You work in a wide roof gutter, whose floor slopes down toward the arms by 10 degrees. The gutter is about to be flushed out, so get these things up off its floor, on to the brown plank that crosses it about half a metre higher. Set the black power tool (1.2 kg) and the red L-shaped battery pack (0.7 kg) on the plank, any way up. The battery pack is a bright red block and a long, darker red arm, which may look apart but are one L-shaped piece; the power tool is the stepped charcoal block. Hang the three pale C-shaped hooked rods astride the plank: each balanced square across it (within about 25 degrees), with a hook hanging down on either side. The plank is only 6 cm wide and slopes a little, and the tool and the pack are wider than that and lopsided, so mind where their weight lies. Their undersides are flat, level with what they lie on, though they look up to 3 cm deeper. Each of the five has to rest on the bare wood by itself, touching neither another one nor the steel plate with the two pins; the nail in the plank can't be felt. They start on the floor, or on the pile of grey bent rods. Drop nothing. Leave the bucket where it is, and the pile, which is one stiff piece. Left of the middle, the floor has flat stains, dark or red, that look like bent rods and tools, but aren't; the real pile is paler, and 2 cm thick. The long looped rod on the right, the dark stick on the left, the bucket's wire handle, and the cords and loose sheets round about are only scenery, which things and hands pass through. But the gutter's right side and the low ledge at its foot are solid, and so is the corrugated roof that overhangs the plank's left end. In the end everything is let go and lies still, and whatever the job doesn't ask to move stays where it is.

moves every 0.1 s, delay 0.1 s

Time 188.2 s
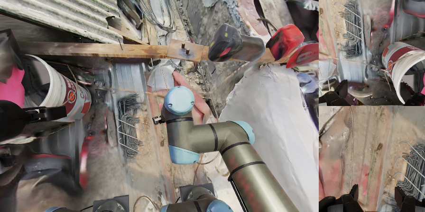C567 R514663299500599515409506458065 L429595286492589545401498487088

R446556478500475497500
R446556477501475497500
R445556477501477498500
R445556476501477498500
R446556477500480497500
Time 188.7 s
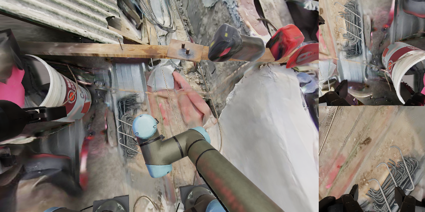C567 R489687290497599516431510428065 L429595286492589545401498487088

R446556476500481497500
R447555478500483497500
R447555478501484498500
R454549481501488498500
R460543483500490499500
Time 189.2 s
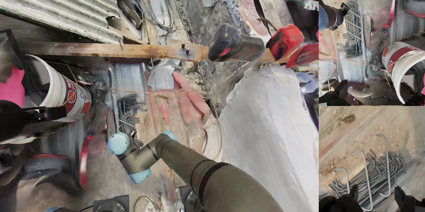C567 R465711280497598517453513413065 L429595286492589545401498487088

R473532489500494499500
R481526492500496499500
R492514496
R497506498
hold
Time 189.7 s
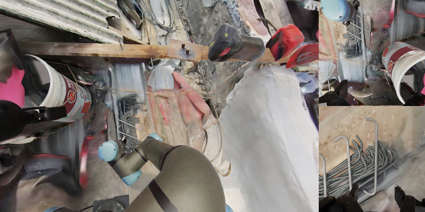C567 R457720277497598517458514410065 L429595286492589545401498487088

hold
R500511501499500500471
R500521503499500500471
R499535505500500500473
R499541506500500500490
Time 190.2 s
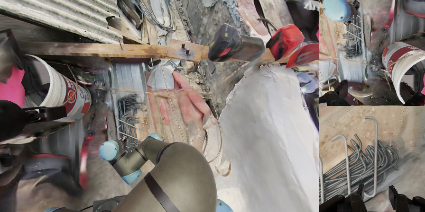C567 R456726278496599517458514410036 L429595286492589545401498487088

R499541506
R500536506
R500525504
R500518502
R500509501
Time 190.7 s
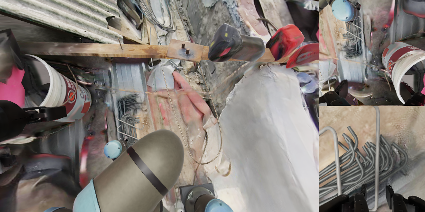C567 R456740280496599517458514410036 L429595286492589545401498487088

R501505500
hold
hold
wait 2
R501501499500500500464
R501500500500500500464
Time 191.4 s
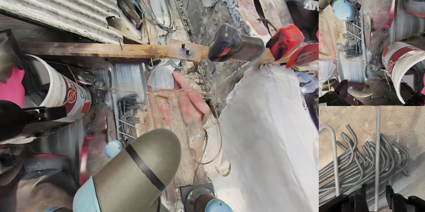C567 R456741280496599517458514410034 L429595286492589545401498487088

R500499500500500500467
R500499500500500500484
R500487498500499500493
R501475497500499500493
R507457501500495498493
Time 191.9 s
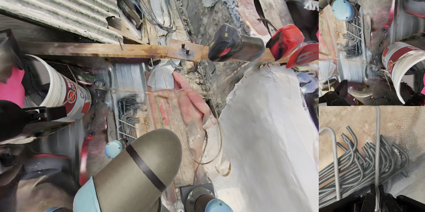C567 R457738280496599516459513410007 L429595286492589545401498487088

R512450505500491497493
R519435512500483494493
R523428514499479492493
R525421516498473490493
R526422516498471490493
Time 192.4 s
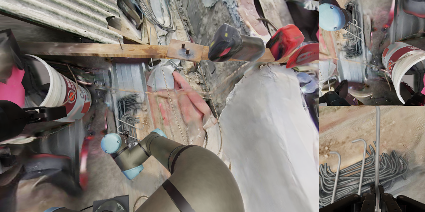C567 R465710283502599514484514402007 L429595286492589545401498487088

R525422516497467489493
R526422516496465488493
R525422517494462488493
R526421518493461488493
R526422518492461488493
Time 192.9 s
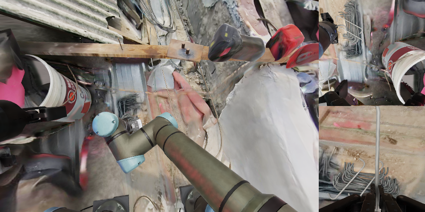C567 R477676291513599510541504409007 L429595286492589545401498487088

R526422518491462488493
R526423520490463489493
R526423522490463490493
R527424525490465491493
R527425526489467491493
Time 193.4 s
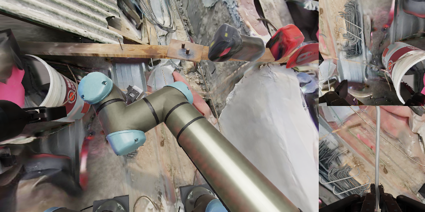C567 R489642299525596507583482448007 L429595286492589545401498487088

R526427528490472492493
R525430527491475493493
R521439525493481495493
R518447522494485496493
R512462517496491498493
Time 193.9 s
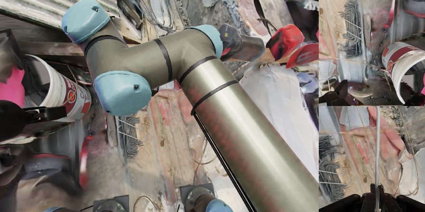C567 R499612311533594504593468484007 L429595286492589545401498487088

R510471514497494499493
R505486508
R502493504
hold
hold
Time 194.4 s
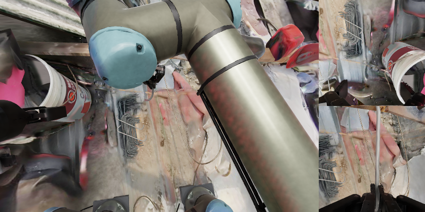C567 R502605315534594503594467490007 L429595286492589545401498487088

R500496511
R501493521
R502489540
R503488550
R505495560
R507504560
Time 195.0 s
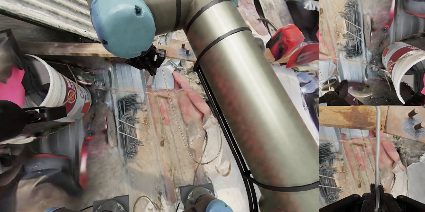C567 R502601332534594503594467490007 L429595286492589545401498487088

R508518555
R508525550
R507529535
R506527525
R503520511
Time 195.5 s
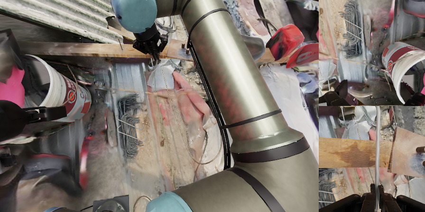C567 R506611351534594503594467490007 L429595286492589545401498487088

R502515505
R501507501
R501503500
hold
hold
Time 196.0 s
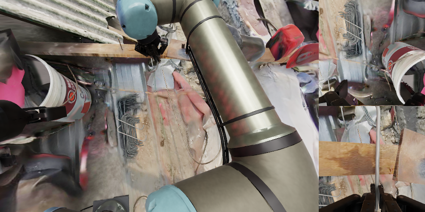C567 R506615353534594503594467490007 L429595286492589545401498487088

hold
R497490499501500499529
R493482499501500500529
R480485490502503500529
R470497481502506501516
R456511467504512502500
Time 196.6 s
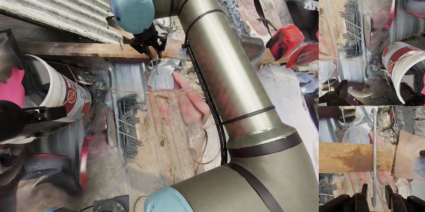C567 R501611350534594504593467487036 L429595286492589545401498487088

R451516461506515503500
R446525456508521505500
R446529456510523506500
R451539457510527508500
R455545459511529508500
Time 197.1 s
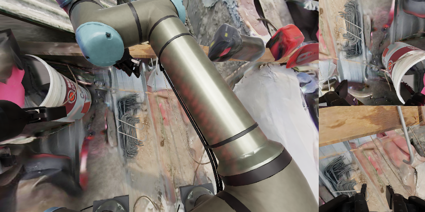C567 R478623331528596506586477455036 L429595286492589545401498487088

R464555463510532509500
R468559465511533510500
R477565469510534511500
R480567472510534511500
R486570476508534511500
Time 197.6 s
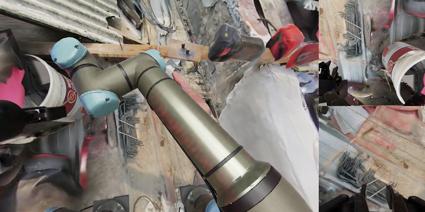C567 R465650317517598510553499415036 L429595286492589545401498487088

R488571477507534512500
R490573478506534512500
R489573477505533512500
R487572476504530511500
R486572475503528511500
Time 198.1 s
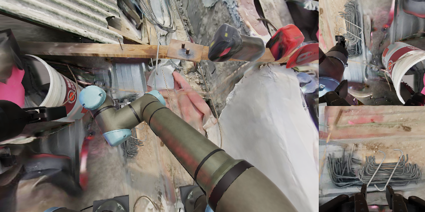C567 R460682307505599514502514401036 L429595286492589545401498487088

R486569476502524509500
R487567478502522508500
R489558481501516506500
R491551483501513505500
R494537489500507503500
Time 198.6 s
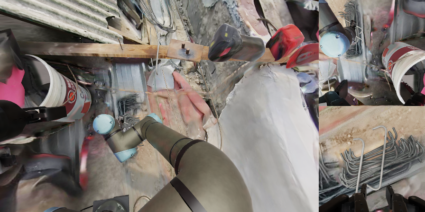C567 R455710298498599517470515406036 L429595286492589545401498487088

R495529492500505502500
R497515496
R498507497
hold
hold
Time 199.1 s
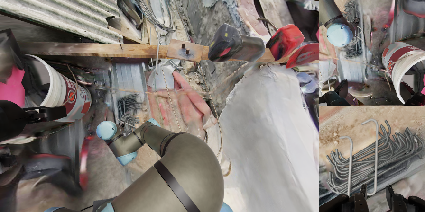C567 R453717296497599517466515407036 L429595286492589545401498487088

R499510500
R499520502
R498534505
R498540508
R498540508
R499535507
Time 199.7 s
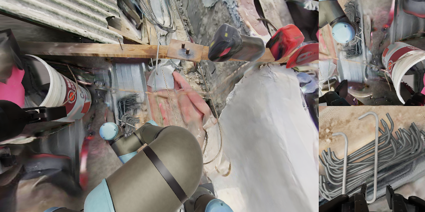C567 R453731298497599517466515407036 L429595286492589545401498487088

R499524504
R500517503
R499508502
R499504502
hold
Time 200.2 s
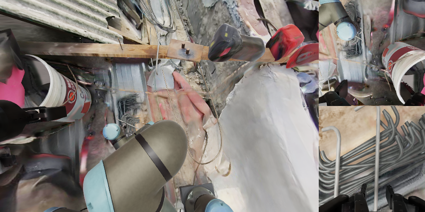C567 R453738300497599517466515407036 L429595286492589545401498487088

hold
hold
R500500500500500500464
R500500500500500500464
R500499500500500500467
R500498500500500500483
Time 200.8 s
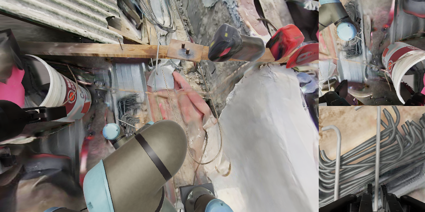C567 R453738300497599517466515407007 L429595286492589545401498487088

R501487498500500500493
R502476497500500500493
R507459498500495500493
R512451501500491499493
R520438505500483495493
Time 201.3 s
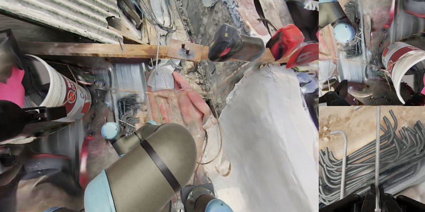C567 R455726299496599516471514405007 L429595286492589545401498487088

R523431506500479492493
R526426508499472488493
R526425507497470487493
R526426509496466486493
R526426508495465486493
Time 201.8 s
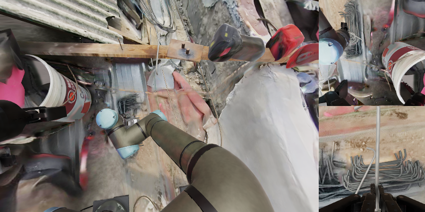C567 R466695302507599513514512402007 L429595286492589545401498487088

R525428509494464485493
R523428509492465485493
R521429510491465485493
R520429510490464486493
R519428511488464486493
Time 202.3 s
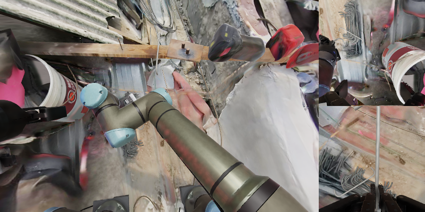C567 R476663306524597509565491425007 L429595286492589545401498487088

R518426511487465486493
R518424512486468487493
R518423512486470488493
R518426512487474490493
R516430511489477491493
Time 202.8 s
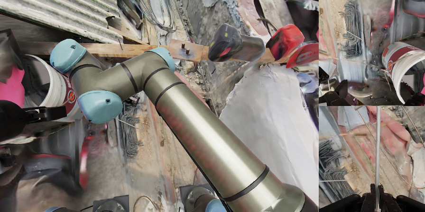C567 R484629311539592504588464470007 L429595286492589545401498487088

R514441510491483493493
R512448510493487495493
R509463509496493497493
R506471508498496498493
R503486505
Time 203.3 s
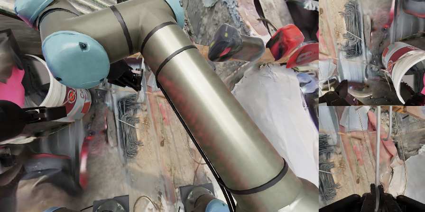C567 R489608315545589503589455490007 L429595286492589545401498487088

R501494502
hold
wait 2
R501497511
R501494522
R503489541
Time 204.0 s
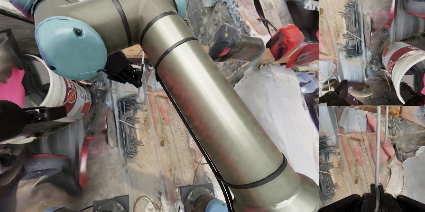C567 R490605319546589503589455491007 L429595286492589545401498487088

R504488550
R506495559
R506505559
R507518555
R507525551
